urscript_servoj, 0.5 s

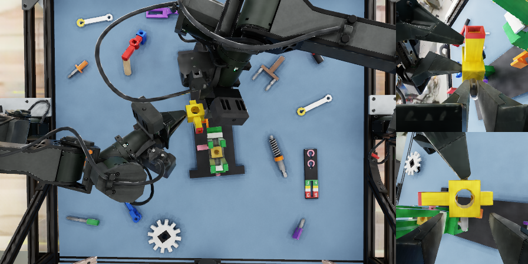R joints -20 124 112 -68 -40 -21, 50 1 170, -56 35 -75, 83 23 -51, 45. L joints -14 88 46 5 -44 42, 26 57 167, 53 -73 -42, -54 10 -84, 8. Camera 4 2 697, -2 3 -100, 0 -100 -3
servoj([-0.3428, 2.1561, 1.9604, -1.1929, -0.6932, -0.3713]) # right
rq_move(111) # right
servoj([-0.2366, 1.5412, 0.8063, 0.0955, -0.7608, 0.7313]) # left
rq_move(230) # left

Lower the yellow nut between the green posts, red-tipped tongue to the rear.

servoj([-0.3828, 2.1574, 2.0616, -1.3268, -0.7003, -0.4271]) # right
rq_move(108) # right
rq_move(255) # left
